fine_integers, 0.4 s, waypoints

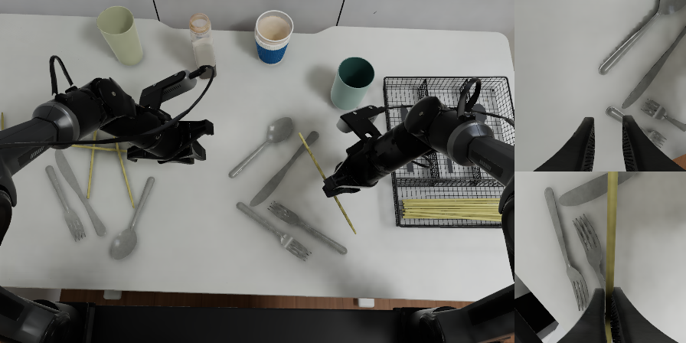R 237 -146 96, -17 51 -85, 45 -72 -52, 3. L 287 98 115, 2 -50 -87, 11 -86 50, 17. Camera -1 -1 845, 33 -1 -94, 1 -100 2
23693,-14590,9552,-24896,-6721,513,326,28697,9836,11514,26137,1536,-102,1744

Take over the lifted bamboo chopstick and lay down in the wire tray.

23541,-26242,9181,-24364,-13757,750,0,29895,17986,9559,28828,3709,776,1654
